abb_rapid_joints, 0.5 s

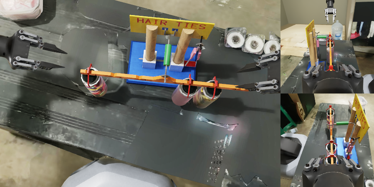R joints 23 28 -75 87 39 -1 -66, 431 -197 352, -10 61 -79, 99 13 -2, 36. L joints 36 -14 30 -85 -52 -24 57, 374 233 331, 14 -90 -41, -99 -16 2, 36. Camera 165 -23 1134, 21 6 -98, 26 -97 0
T_ROB_R: MoveAbsJ [22.9,28.5,-75.3,87.0,39.3,-1.2,-66.4], vmax, fine, tool0;
T_ROB_R: g_MoveTo 36.2;
T_ROB_L: MoveAbsJ [35.8,-14.1,29.8,-85.4,-51.9,-23.7,56.8], vmax, fine, tool0;
T_ROB_L: g_MoveTo 35.7;

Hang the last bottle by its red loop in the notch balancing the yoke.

T_ROB_R: MoveAbsJ [23.8,28.0,-74.9,87.4,39.6,-1.4,-67.1], vmax, fine, tool0;
T_ROB_R: g_MoveTo 35.9;
T_ROB_L: MoveAbsJ [35.6,-13.3,29.5,-85.7,-52.5,-24.0,57.4], vmax, fine, tool0;
T_ROB_L: g_MoveTo 36.4;
